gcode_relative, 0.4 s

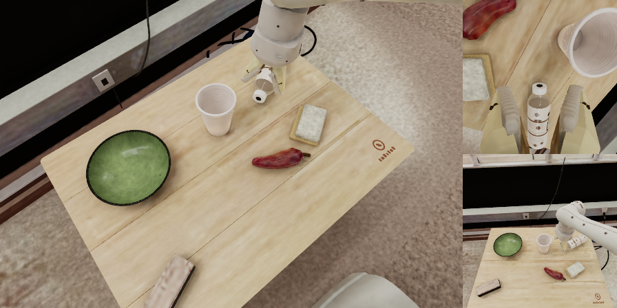R 596 -148 172, 13 6 -99, 86 48 14, 69. Camera 288 200 705, 36 -29 -89, -65 -76 -1

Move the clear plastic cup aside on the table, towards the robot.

G91 G1 X24.4 Y42.3 Z-11.9 A0.8 B-0.3 C8.4 S48.1
